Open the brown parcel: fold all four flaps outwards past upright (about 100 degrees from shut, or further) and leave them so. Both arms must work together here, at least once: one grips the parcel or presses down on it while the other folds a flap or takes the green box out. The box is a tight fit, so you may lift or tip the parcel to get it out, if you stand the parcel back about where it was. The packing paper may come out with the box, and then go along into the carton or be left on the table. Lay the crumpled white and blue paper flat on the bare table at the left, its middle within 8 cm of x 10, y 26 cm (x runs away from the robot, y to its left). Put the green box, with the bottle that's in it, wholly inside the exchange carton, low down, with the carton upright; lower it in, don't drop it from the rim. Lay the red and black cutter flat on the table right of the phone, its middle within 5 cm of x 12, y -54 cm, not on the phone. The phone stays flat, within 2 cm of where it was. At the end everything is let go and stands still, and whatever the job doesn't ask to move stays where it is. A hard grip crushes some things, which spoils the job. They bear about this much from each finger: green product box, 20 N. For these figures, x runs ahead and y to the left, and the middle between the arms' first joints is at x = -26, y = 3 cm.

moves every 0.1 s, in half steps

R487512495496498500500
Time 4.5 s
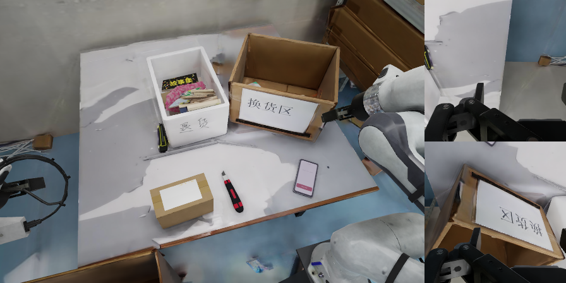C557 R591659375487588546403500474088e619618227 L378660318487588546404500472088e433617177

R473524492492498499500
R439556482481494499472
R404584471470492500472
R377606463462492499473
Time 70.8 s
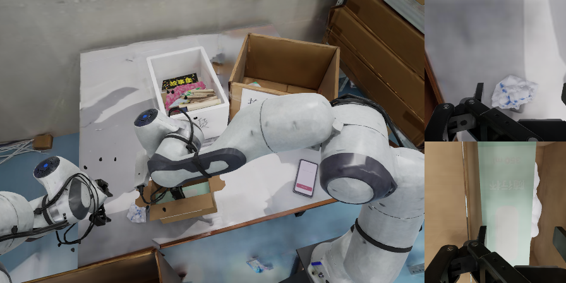C557 R472718341519597483487519597076e563605314 L405737330514599501487501599088e409590247

R485514507479502477513 L457424484
R487510506476502474513 L454414481
R485510507480502480513 L462426486
R484516509486502486513e451548518 L462420488
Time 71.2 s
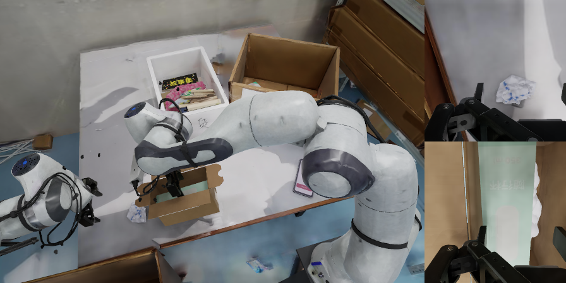C557 R472717340528592474490530595076e558611318 L399727327515599501487501599088e405591233

R486522510492502493513e461534507 L461416485
R491522507496500494513 L455408483
R496518505498500495512 L459420489
R499516504498500495513 L457414490
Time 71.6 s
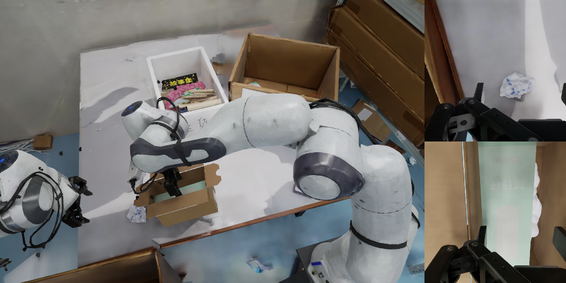C557 R470717341529591472490532594076e555613318 L395717324516599502487500599088e403592221

R498516506497502497513 L453410489
R497514508499502497513 L449402488
R498510506499500497513 L456416492
R497512501503500510513 L467438498
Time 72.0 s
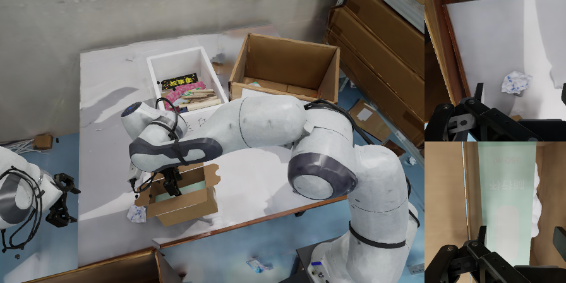C557 R470720342530591471491533594076e554614319 L390707322517599503486500599088e403595212

R498514499507502522513 L478462502
R499518497512504532513 L484478503
R514518497513504535513e560434458 L485484505
R527514495515504535513 L483486505
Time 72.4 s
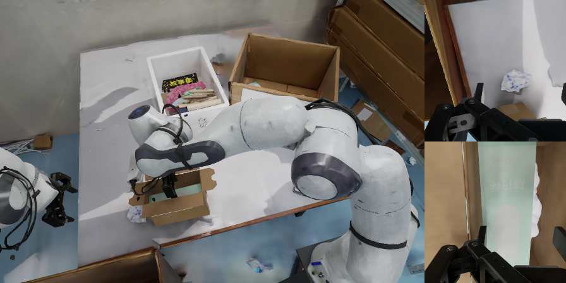C557 R465725342517595473489529595076e555612318 L390704321517599503486499599088e403595210

R536512496517504536512 L485486505
R537492492506504536513 L487490506
R536472488496504535513 L492496505
R536458490490504533512 L494502504
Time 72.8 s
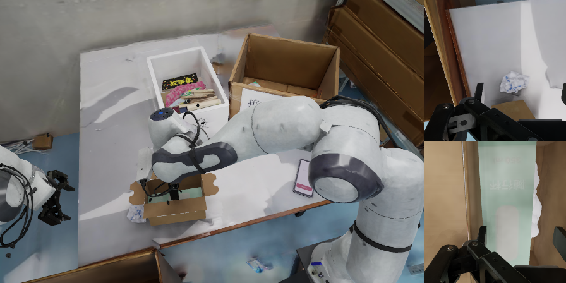C557 R465726342499596473486527595076e562606315 L388702322515599503486499599088e404595210

R533454497488504534513 L497508503
R529456496488506534512 L499508502
R528462493486506533512 L499508502
R528474493494504523512 L500504504
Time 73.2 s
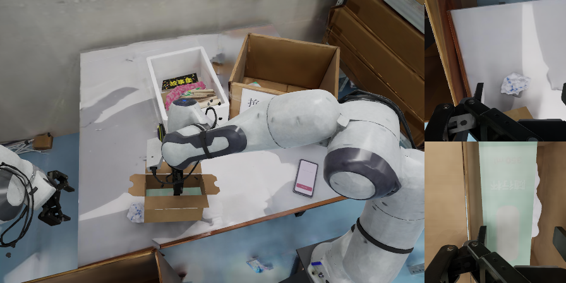C557 R465721342483591463483534592076e567603314 L388703321515599501486501599088e404595211

R528484493500504513512 L500502504
R525490490504502506512 L502500505
R522490487506502502512 L503498503
R523498489511502493512 L503498503
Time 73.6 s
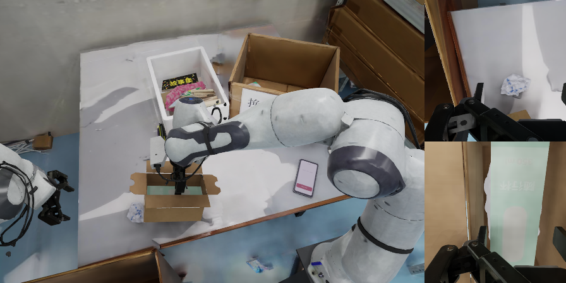C557 R466720342480590461481535592076e569602314 L387703322515599501486501599088e404594212

R524506494519500484512 L504498501
R527516495525500473512 L506498502
R527524497527500467512 L506500502
R520526499528498465512 L504500501
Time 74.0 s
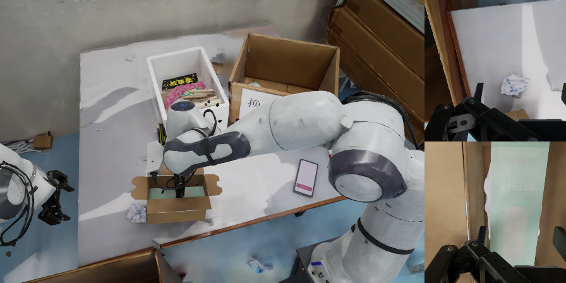C557 R468722341490595469484529594076e568602313 L388703322515599501486501599088e404594212

R516530504526498465512 L504500501
R512516509516498461512
R508504514508498460512
R506492517500498460513
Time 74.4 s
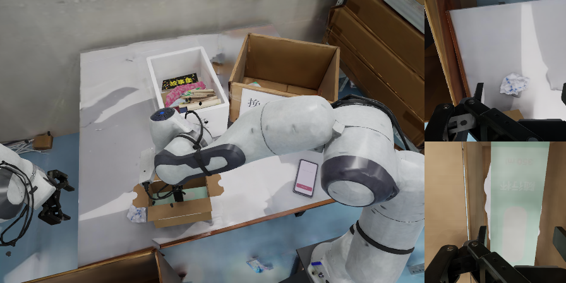C557 R470722339507596474486527595076e564604312 L388703322515599502486501599088e404594212

R502488522498498459512
R502488524498498459512
R501492522498498459512
R499502521503498469512
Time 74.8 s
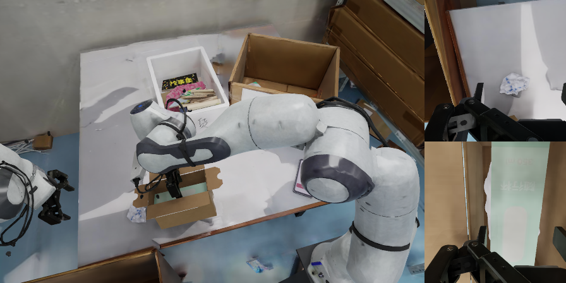C557 R470718339524592469489535593076e557610316 L388703322515599502486500599088e404594212

R497512520506500479512
R501516520509500486512
R508514520510500489512
R513516516517494500512
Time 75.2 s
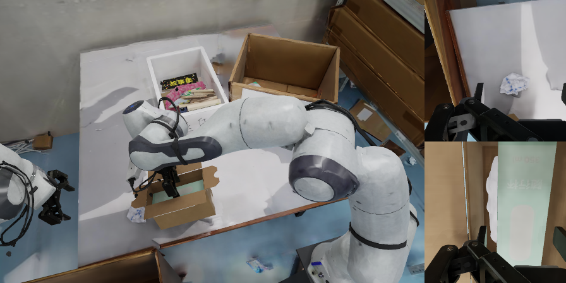C557 R469719340527591468490536593076e554613317 L388703322515599502486500599088e404594212

R516520510526490510512
R515526501531486520512
R524524492533482525512
R535520485532480529512
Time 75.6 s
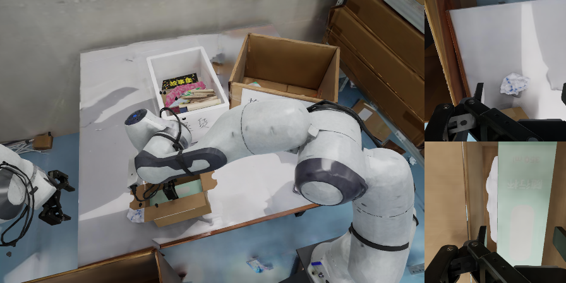C557 R466724341519596480482523596076e556610314 L388703322515599502486501599088e404594212

R542518485531478531512
R543518486529478530512
R545518489526480527512
R540514489524482522512
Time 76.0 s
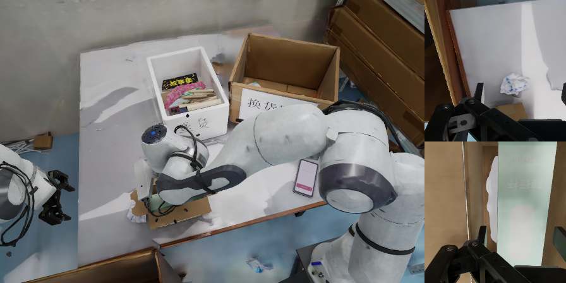C557 R467728339505600493472508596076e562604309 L388703322515599502486501599088e404594212

R537506492516486514512
R530504494512488509512
R525506496509492503512
R521506501508494503512
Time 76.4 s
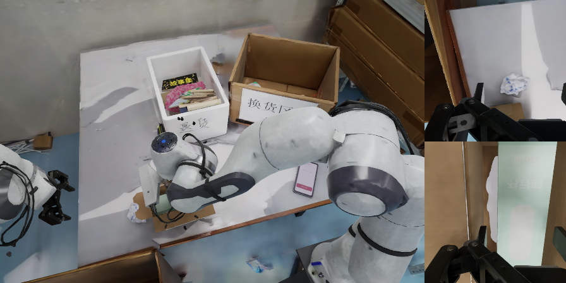C557 R469729338501600496469504595076e565602308 L388703322515599502486500599088e404594212

R519508501508494503512
R516510502508494503512
R516508502508494503512
R516504502506496500512
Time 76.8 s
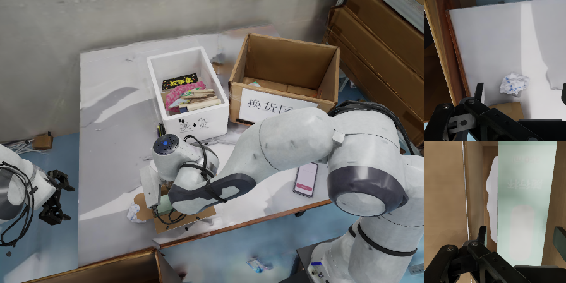C557 R469731338501600497469503595076e565602308 L388703322515599502486500599088e404594211

R515502501506496500512
R514502503506496500512
R514502503506496500512
R514502503506496500512
R513500500506498502512
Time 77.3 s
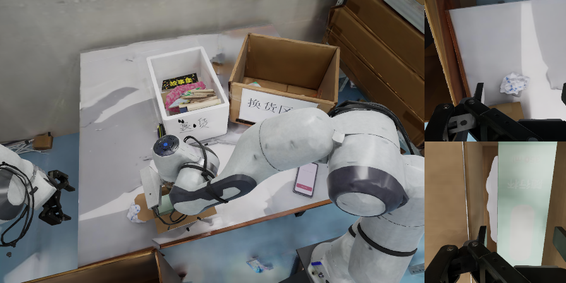C557 R470731338501600498467502594076e565602307 L388703322515599502486500599088e404595211

R511500500504498501512
R511498498502500501512
R509498499500500500512
R506498500500502500512
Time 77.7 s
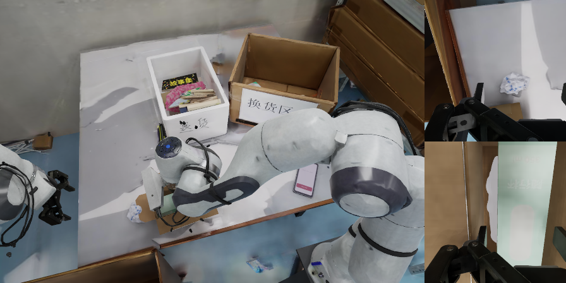C557 R471731338500600499466501594076e566601307 L388703322515599502486500599088e404595211

R504498501500502500512
R501498503500502500512
R499498502500500500512
R499498502500500500512
R499498502500500500512
R499488502500500500512
R497478501500500500512
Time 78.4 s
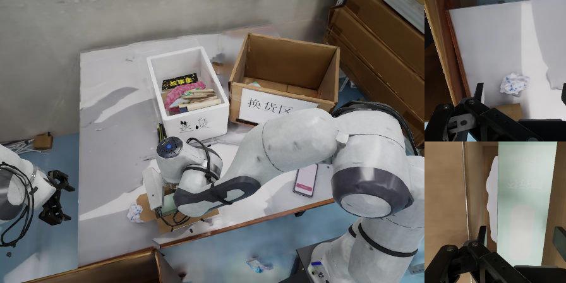C557 R471731338500600500467500594076e567601306 L388703322515599502486500599088e404595211

R496462500507500515512
R496448499512500530512
R499444497517500540512
R509446493519500546512
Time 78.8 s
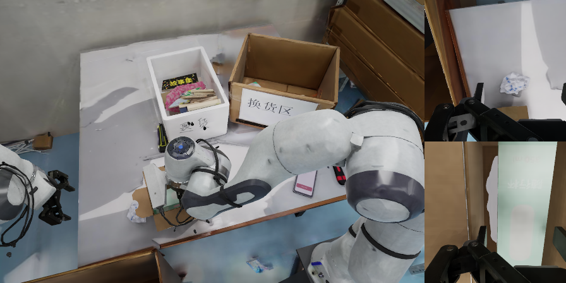C557 R469725340485599506467489594076e571598303 L388703322515599502486500599088e404595211

R514450492521500548512
R512456492521500548512
R513470494515500533512
R510482497508502518512
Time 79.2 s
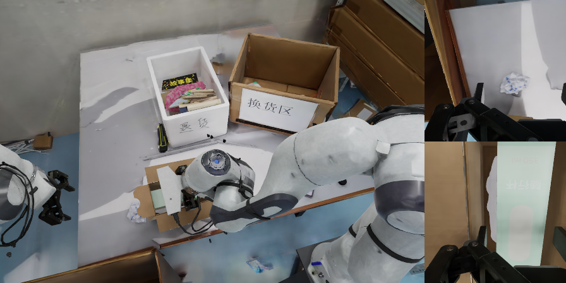C557 R470720338464592515471474592076e579594298 L388703322515599502486500599088e404595211

R503486503504502508512
R495486509500502504512
R490496509494502487512
R493506508489502472512
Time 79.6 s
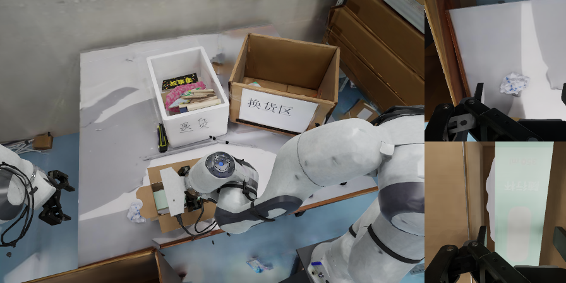C557 R472721338466593515471475592076e580594298 L388703322515599502486500599088e404595211

R492518505483502460512
R483526500478500456512
R474536495475498459512
R467548492475496465512
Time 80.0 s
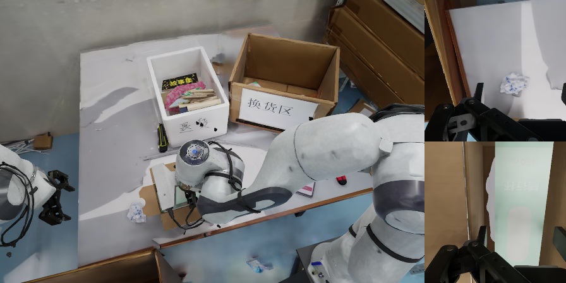C557 R475721340488599510469487594076e577595299 L388703322515599502486500599088e404595211

R464552489475496469512
R464548487479496477512
R467542486481496487512
R469536484485496494512
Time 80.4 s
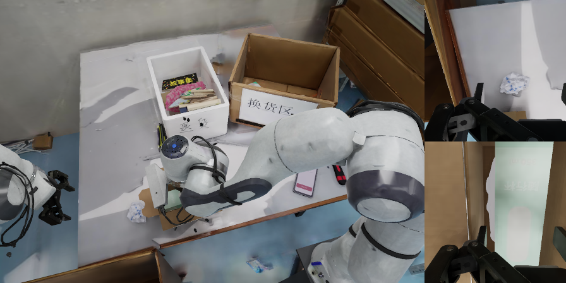C557 R474726341499600505468495595076e570598304 L388703322515599502486500599088e404595211

R475532482486496497512
R479528482488496498512
R479526482490496498512
R478522484490498498512
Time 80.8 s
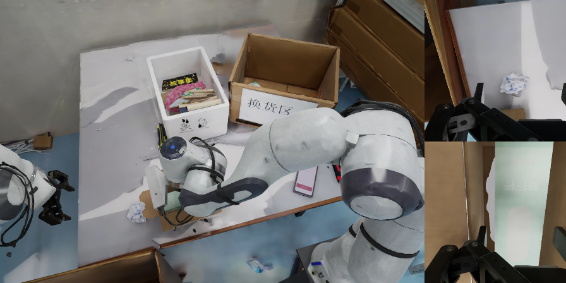C557 R474729340500600504468496595076e569599305 L388703322515599502486500599088e404595211

R476518483490498498512
R476516485489498500512
R476516485489498500512
R476516485489498500512
R476516485489498500512
